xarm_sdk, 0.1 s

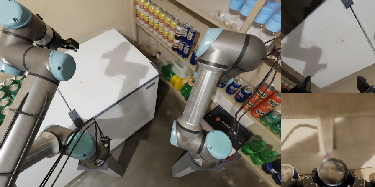R 629 -547 118, 39 -71 -58, -87 -48 0, 60. L 372 371 470, 50 2 -87, -1 100 1, 87. Camera -179 22 977, 52 2 -85, 0 -100 -2
right.set_servo_cartesian([628.6, -546.9, 118.2, 180.0, -54.7, -61.0])
right.set_gripper_position(586)
left.set_servo_cartesian([371.5, 371.3, 469.5, 179.2, 29.7, -179.6])
left.set_gripper_position(848)

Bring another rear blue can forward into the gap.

right.set_servo_cartesian([628.8, -525.6, 119.2, 180.1, -54.8, -62.6])
right.set_gripper_position(189)
left.set_gripper_position(849)
